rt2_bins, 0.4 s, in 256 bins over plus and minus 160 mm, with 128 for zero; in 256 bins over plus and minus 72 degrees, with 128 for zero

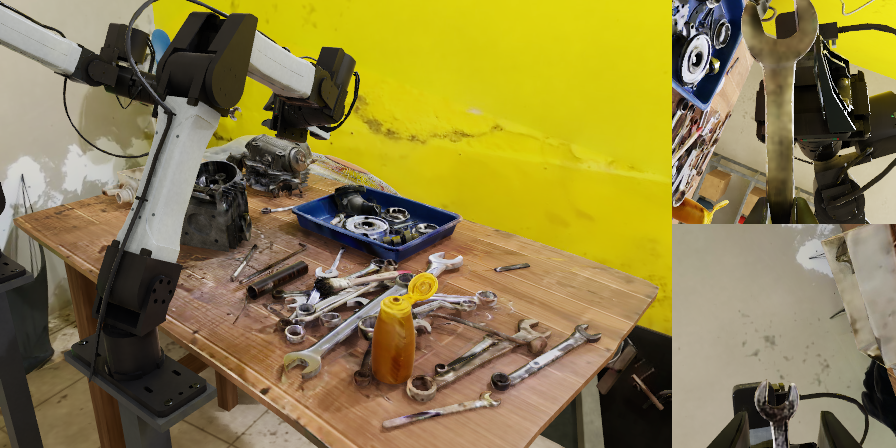R 487 11 211, 15 96 -25, -39 -17 -90, 27. L 398 85 238, 52 -82 -24, 38 -3 92, 10. Camera -311 -797 463, 72 57 -39, 63 -78 1

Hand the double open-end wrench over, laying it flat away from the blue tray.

0 158 63 82 78 111 107 88 65 154 79 182 122 130 255
